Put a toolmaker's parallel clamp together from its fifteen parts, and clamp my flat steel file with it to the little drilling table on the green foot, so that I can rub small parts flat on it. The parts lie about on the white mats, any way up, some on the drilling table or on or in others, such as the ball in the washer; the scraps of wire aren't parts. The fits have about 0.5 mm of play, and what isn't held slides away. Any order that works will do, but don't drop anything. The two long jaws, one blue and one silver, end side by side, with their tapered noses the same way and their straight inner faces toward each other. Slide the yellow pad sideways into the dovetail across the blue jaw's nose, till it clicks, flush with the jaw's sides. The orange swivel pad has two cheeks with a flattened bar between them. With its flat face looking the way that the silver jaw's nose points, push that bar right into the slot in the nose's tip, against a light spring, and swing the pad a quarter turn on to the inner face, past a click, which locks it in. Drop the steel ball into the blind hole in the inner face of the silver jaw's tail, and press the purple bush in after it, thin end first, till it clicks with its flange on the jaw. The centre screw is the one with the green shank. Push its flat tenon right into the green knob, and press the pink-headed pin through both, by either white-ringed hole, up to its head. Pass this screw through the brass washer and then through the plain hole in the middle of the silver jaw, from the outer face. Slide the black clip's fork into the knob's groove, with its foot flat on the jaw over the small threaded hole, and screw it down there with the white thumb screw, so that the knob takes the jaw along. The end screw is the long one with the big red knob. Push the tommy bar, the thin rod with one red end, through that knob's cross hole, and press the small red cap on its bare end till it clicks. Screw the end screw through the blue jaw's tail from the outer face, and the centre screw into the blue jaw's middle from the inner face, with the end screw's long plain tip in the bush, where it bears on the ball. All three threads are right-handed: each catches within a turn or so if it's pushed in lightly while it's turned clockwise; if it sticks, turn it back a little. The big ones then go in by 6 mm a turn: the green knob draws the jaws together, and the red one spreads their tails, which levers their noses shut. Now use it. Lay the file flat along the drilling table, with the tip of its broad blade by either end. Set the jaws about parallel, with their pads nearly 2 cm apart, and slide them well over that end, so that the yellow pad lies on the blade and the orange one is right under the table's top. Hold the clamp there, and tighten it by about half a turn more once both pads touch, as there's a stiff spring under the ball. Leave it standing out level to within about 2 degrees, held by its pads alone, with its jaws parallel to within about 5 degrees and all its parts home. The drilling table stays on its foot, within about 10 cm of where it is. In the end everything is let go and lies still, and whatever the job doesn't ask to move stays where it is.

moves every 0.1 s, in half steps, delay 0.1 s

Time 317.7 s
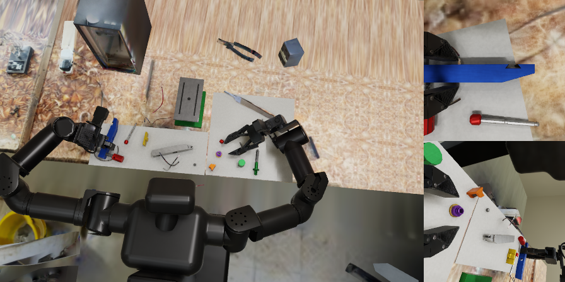C574 R515848341416544467464500593047e584802281 L382857347501600508595502469040e335769288

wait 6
R493504496500500500492
R487508493500500500492
R484510490500500502493
R486510491
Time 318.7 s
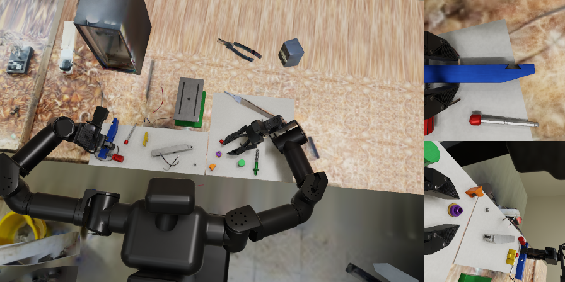C574 R514849341416544467464499593041e584803281 L382857347501600508595502469041e335769288

R488510491
R488508491
R490508491
R491508494
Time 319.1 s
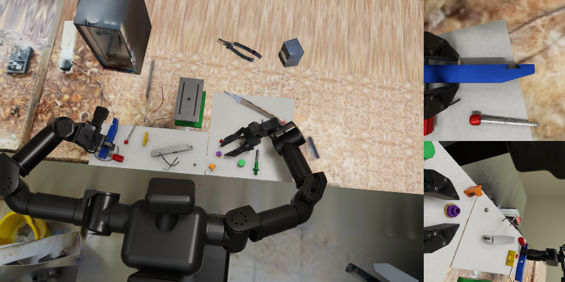C574 R511850339416543467463499593039e584803281 L382857347501600508595502469041e335769288

R491508494
R491506494
R493504494
R495504495
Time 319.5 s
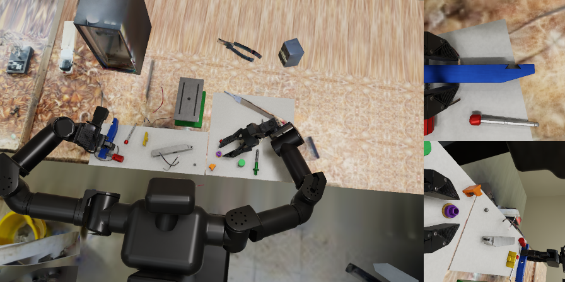C574 R509851339416543467463499593039e584804280 L382857347501600508595502469041e335769288

R493506494
R493506494
R493504494
R493504496
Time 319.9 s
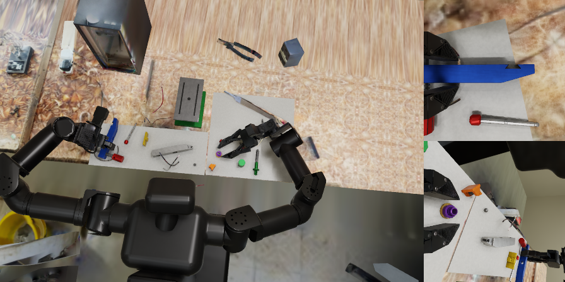C574 R508852338416543467463499593039e584804280 L382857347501600508595502469041e335769288

R493506496
R493506494
R491504494
R493504496
